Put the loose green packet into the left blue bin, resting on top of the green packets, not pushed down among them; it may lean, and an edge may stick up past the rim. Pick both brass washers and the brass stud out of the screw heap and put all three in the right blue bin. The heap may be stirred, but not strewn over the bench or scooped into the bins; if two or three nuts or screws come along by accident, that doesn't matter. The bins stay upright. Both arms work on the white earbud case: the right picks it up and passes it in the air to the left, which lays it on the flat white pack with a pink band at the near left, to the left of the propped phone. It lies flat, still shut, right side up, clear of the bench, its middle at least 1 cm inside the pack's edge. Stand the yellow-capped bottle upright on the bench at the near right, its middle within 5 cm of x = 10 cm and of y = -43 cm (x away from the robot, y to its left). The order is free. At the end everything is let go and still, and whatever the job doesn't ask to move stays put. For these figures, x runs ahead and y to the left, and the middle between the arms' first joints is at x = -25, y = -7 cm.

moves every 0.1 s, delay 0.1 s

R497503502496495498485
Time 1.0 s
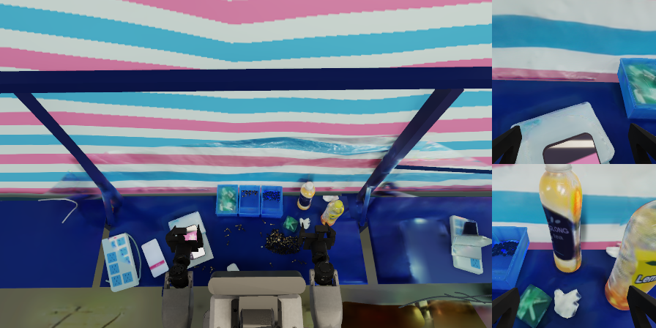C563 R566822349501538593600500499089e562809191 L441823347499539592600498502089e451809189

R491505503493490496485
R490505505491486494492
R489505507490485494500
R488505507490485494500
R489504507490485494500
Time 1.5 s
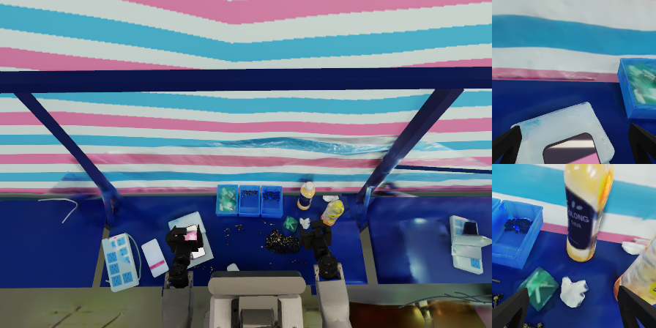C563 R563825350487551585598494518073e574810196 L441823347499539592600498502089e451809189

R490506506490485493500
R491506507490485493500
R491506507490486493500
R492505507490486493500
R491505507490485494500
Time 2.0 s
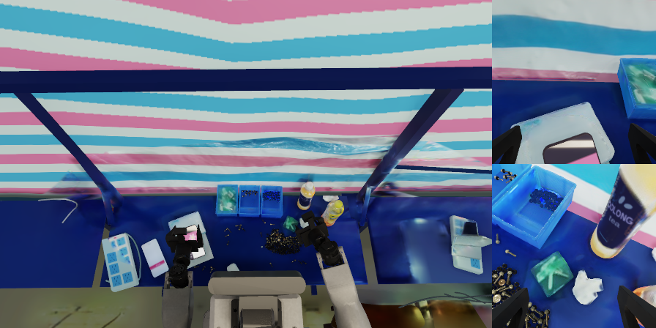C563 R557829352474567569589490544073e595809210 L441823347499539592600498502089e451809189

R493505508490485493500
R494505508490486493500
R493505507489486493500e604434579
R494507506487484491500e602422591
R495511505484480489500e597412604
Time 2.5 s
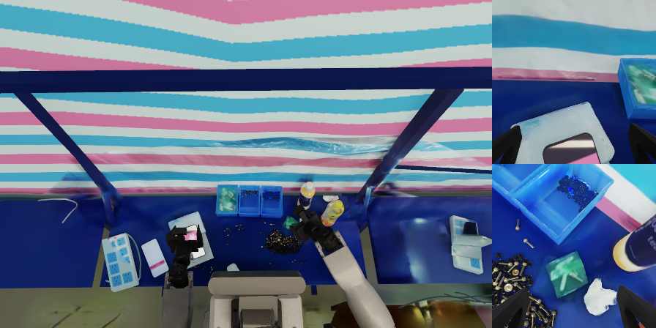C563 R549831354464577553576491564073e618801230 L441823347499539592600498502089e451809189

R501512507482478486500e588404614
R506514508480476484500e578398621
R509518507478474482500e568394625
R513521507475472481500e558391629
R520526508476475481500e550397619
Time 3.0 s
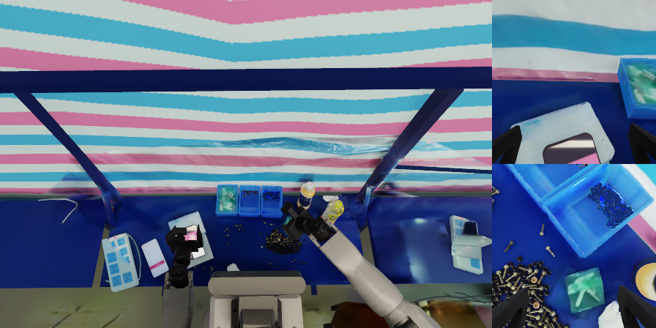C563 R541831356460581542565493576073e630791248 L441823347499539592600498502089e451809189

R526529509478478482500e544403608
R532531510479481482500e539409598
R537531511481484483500e534414588
R540530512483487484500e530420579
R541529513485489485500e526427570
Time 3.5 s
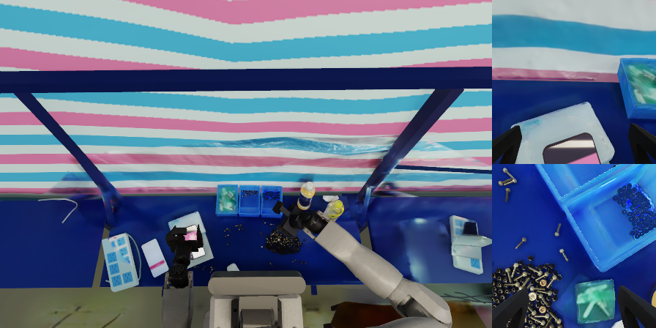C563 R536836356459587528553497585073e635781264 L441823347499539592600498502089e451809189

R541528513487491486500e522434562
R540526514489493488500e518441554
R538521513491495489500e516447546
R534516513493497491500e513455537
R530511512495498493500e510464528
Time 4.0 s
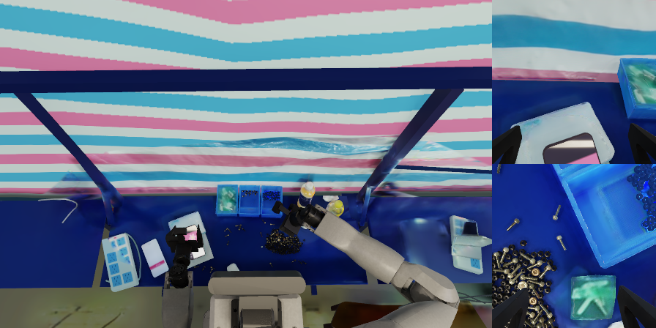C563 R540842357465592518546500589073e639771276 L441823347499539592600498502089e451809189

R524506511496499495500e508473520
R517501510498500497500e505482512
R508496508
R501497502
R499501497
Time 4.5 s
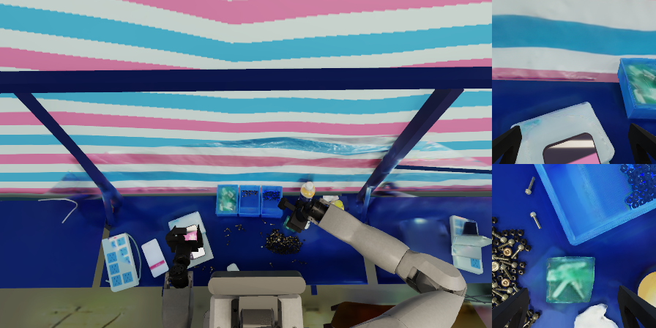C563 R547843361469594516546500589073e641764281 L441823347499539592600498502089e451809189

R499502496
R498502497
R499501498
hold
hold
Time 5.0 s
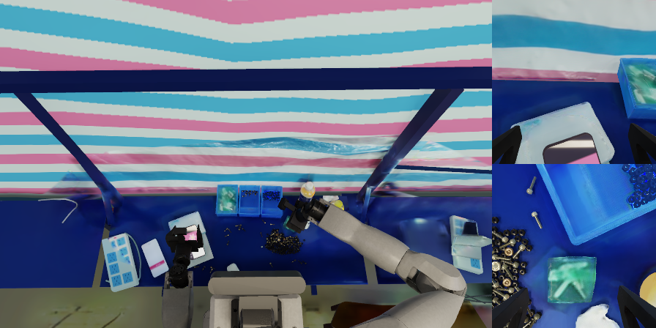C563 R547844360469594515546501589073e640765281 L441823347499539592600498502089e451809189

R500512498
R500524497500501500500
R500528497
R500528496
R500518499e496501505
R501511502e498497507
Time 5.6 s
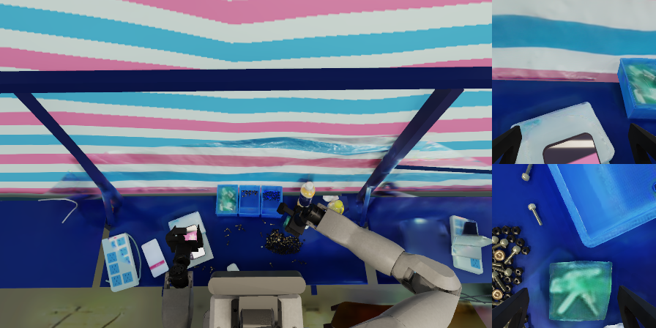C563 R546854358468594514546502589073e639767281 L441823347499539592600498502089e451809189

R501504505
R502502508
R501503504
R500502502
R500501503500500499473
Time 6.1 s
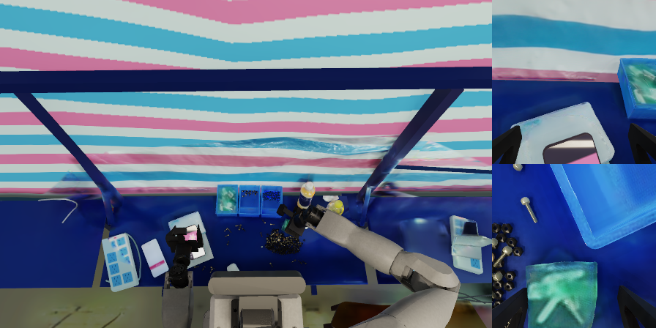C563 R546857358468594514546502589073e638767282 L441823347499539592600498502089e451809189

R501500503500500499472
R501500503501500499486
R502500502501500499494
R502500501501500499494
R502500502501500500495
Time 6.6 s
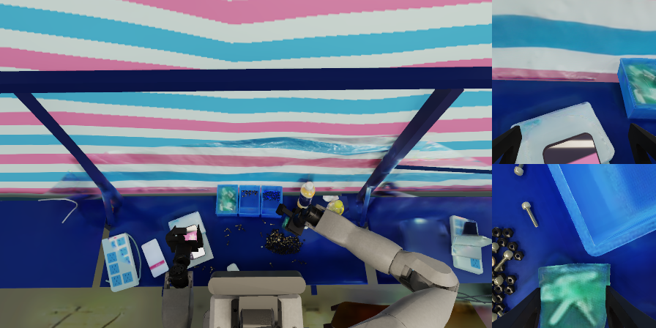C563 R546857358468594514546502589052e639766282 L441823347499539592600498502089e451809189

R501500501500500500505
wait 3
R501483500
R500466500
R500454500
R498450502e513475504
R498470499e508482504
R499486500
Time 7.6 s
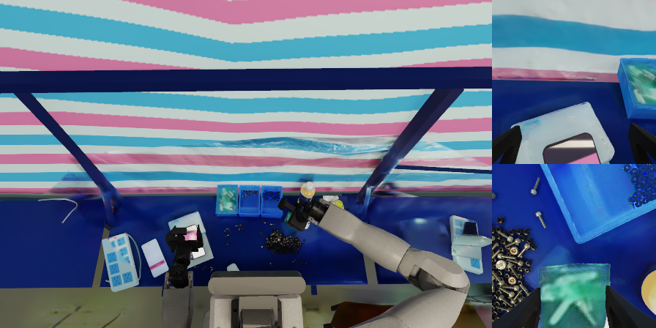C563 R547841359469594515546501589052e642761283 L441823347499539592600498502089e451809189

R498499497
R498502494
R498501495
R497501495
R498501496
R499500497
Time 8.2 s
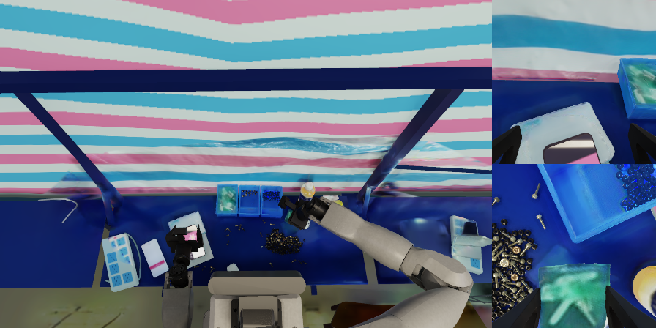C563 R547839360469594515546501589052e643759283 L441823347499539592600498502089e451809189

hold
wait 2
R485498505500498500500
R471497509500495500500
R469496510501495501500
R468492514502495501500
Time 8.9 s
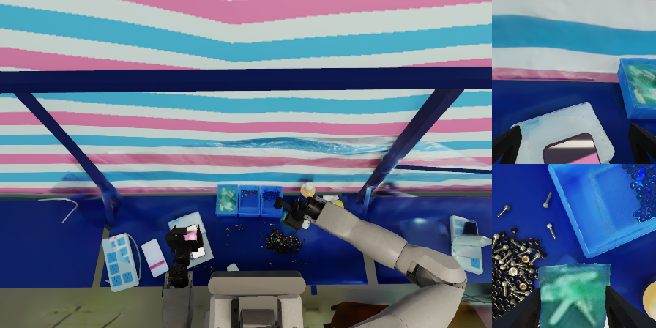C563 R540840359468594512543503590052e639760287 L441823347499539592600498502089e451809189

R470495514501494500500e482495530
R470495516501494499500e480492533
R463491518501494500500
R460489521502494501500
R465492518502494501500
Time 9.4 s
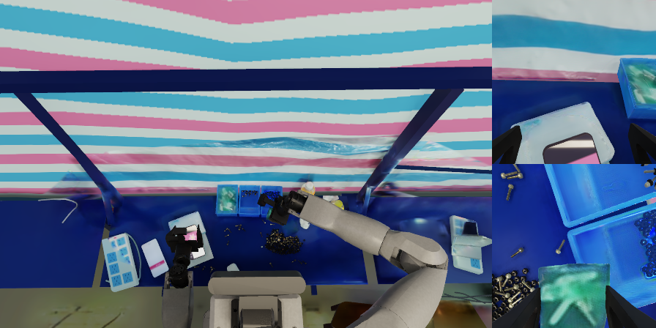C563 R523838365467594509533502594052e629760301 L441823347499539592600498502089e451809189

R466496515501494500500e475493529
R465498513501493500500e473492530
R466494517502494500500
R463491519502494501500
R463496517501494501500
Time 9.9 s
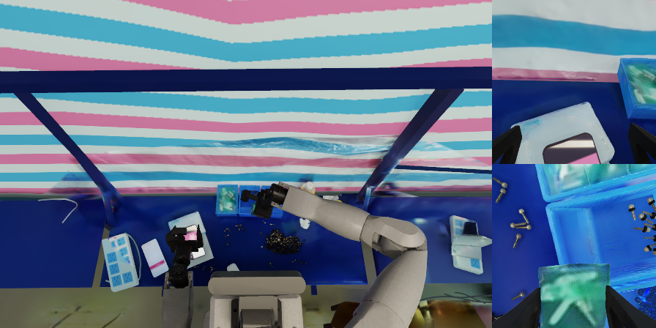C563 R507837371466594506523502597052e615759313 L441823347499539592600498502089e451809189

R465498515501494500500
R465499513501494500500
R463498514501493501500
R465497515502494501500
R465497515502494500500
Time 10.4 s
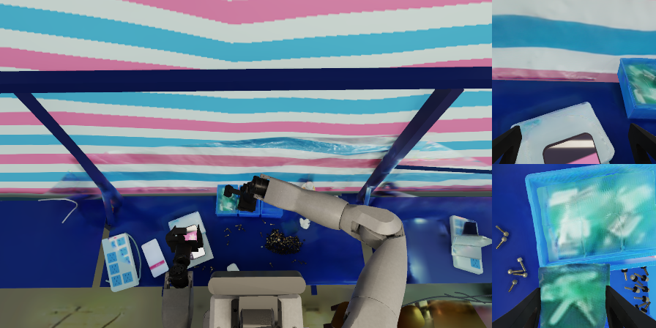C563 R491838376465594503514502599052e600758322 L441823347499539592600498502089e451809189

R464498514501493500500
R466499514501494500500
R475507511501496500500e472510505
R484519508501497500500e478518498
R493526501
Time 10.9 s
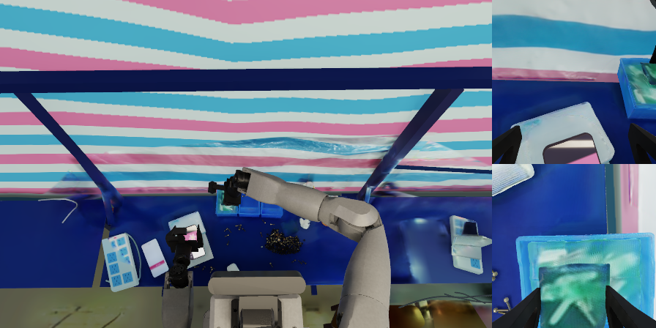C563 R477839382465593501505500600052e587759327 L441823347499539592600498502089e451809189

R500525496
R500512498
R500502502
R499497504501500500517
R499497504501500500517
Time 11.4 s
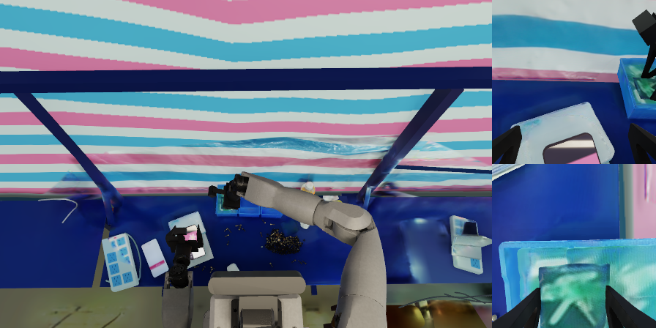C563 R477848380466594499505503600057e584764326 L441823347499539592600498502089e451809189

R499497504501500500511
R499497504
R500498503
R501499502
hold
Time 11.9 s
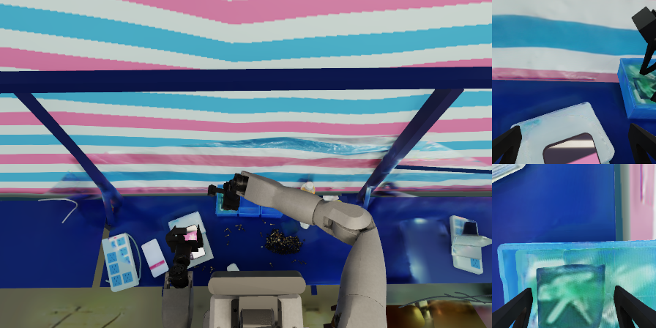C563 R477847380466594500505502600067e584763326 L441823347499539592600498502089e451809189

hold
R500490500
R500480500
R500472501e508495501
R501470502e509494501
R501485499
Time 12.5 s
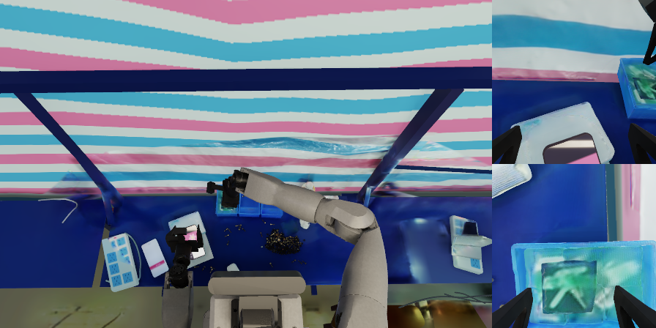C563 R476836383465594501505501600067e585761327 L441823347499539592600498502089e451809189

R502498496
R501503496
R501503496
R501502496
R501502496
R501502497
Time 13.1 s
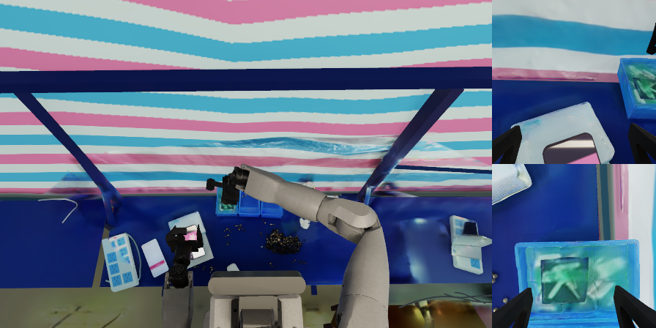C563 R477835382466594501505500600067e586760327 L441823347499539592600498502089e451809189

R501502498
hold
hold
hold
hold
R508502489501493499460
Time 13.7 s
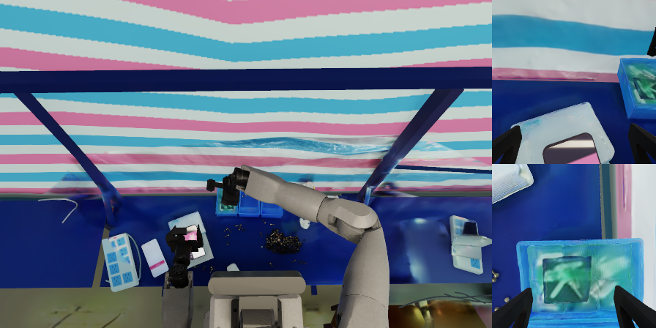C563 R477836382466594501505501600067e587760327 L441823347499539592600498502089e451809189

R516504478502487497460
R523505474504483496469
R524500479505483496490
R515497489503489497500e515501494
R514496489504489498500e514506491
